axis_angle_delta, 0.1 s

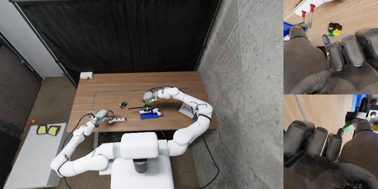R 509 -68 155, 5 -4 -100, -67 -74 0, 27, tips -62 -145 232, -59 -182 233, -30 -144 134, -9 -147 131, 10 -154 123. L 410 264 105, 10 -51 -85, 100 4 9, 41, tips -64 143 225, -63 194 226, -30 153 127, -9 155 123, 10 161 115. Camera -190 -2 1392, 54 -2 -84, -5 -100 -1

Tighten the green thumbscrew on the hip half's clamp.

right position: -0.1 0.0 0.0; rotation: 0.21 0.11 -0.97 4.6; gripper: 0.0; thumb: 0.0 0.0 0.0; index: 0.0 0.0 0.0
left position: -0.1 0.0 -1.7; rotation: -0.59 0.75 -0.32 0.3; gripper: 4.3; index: 0.0 0.0 0.0
